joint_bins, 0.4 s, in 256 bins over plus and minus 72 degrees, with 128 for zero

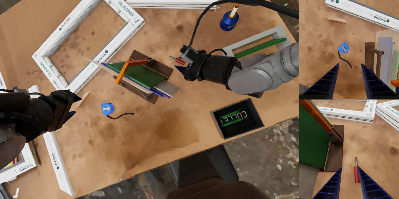R joints 84 -155 -46 -111 48 33 60, 455 -148 62, 65 52 -55, 62 -79 -2, 39. L joints -100 81 -75 -108 95 83 -1, 418 238 251, 27 6 -96, 58 -80 12, 51. Camera 258 -78 692, 16 17 -97, -39 -89 -22

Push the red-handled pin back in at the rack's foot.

131 128 128 130 129 128 129 96 128 128 128 128 128 128 128 129
